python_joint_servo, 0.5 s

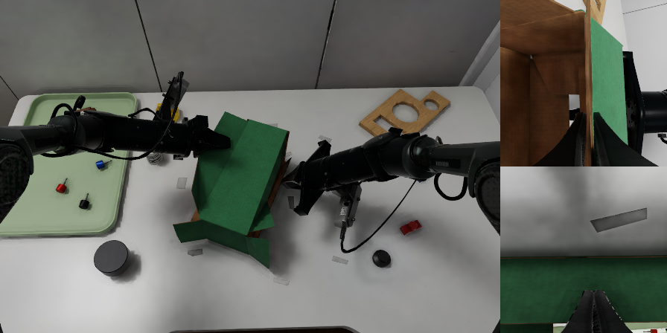R joints 14 116 -56 75 32 63, 361 -89 50, 25 59 -77, -92 39 1, 0. L joints -10 124 -71 -88 60 59, 406 38 134, 16 -91 -39, -19 -41 89, 2. Camera -1 -2 698, 53 -1 -85, -2 -100 0
right.servo_j([0.251, 2.030, -0.985, 1.301, 0.553, 1.105])
right.gripper.move(0.000)
left.servo_j([-0.167, 2.156, -1.248, -1.538, 1.050, 1.024])
left.gripper.move(0.002)

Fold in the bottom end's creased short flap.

right.servo_j([0.349, 1.913, -0.852, 1.180, 0.384, 1.026])
right.gripper.move(0.001)
left.gripper.move(0.000)
